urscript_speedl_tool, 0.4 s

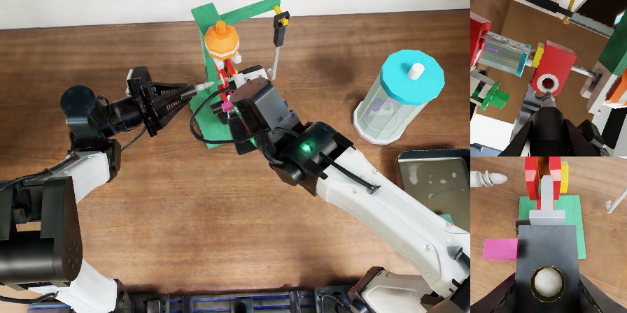R 14 648 336, -25 71 66, 93 -1 37, 38. L -105 646 381, 93 -2 38, -15 -93 34, 22. Camera 890, -1 93 36, 100 1 0

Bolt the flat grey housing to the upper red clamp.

speedl(in_tool([0.016, -0.001, 0.017, 0.00, 0.00, 0.00]), a=5) # right
rq_move(255) # right
speedl(in_tool([0.000, 0.000, 0.000, 0.00, 0.00, 0.00]), a=5) # left
rq_move(255) # left
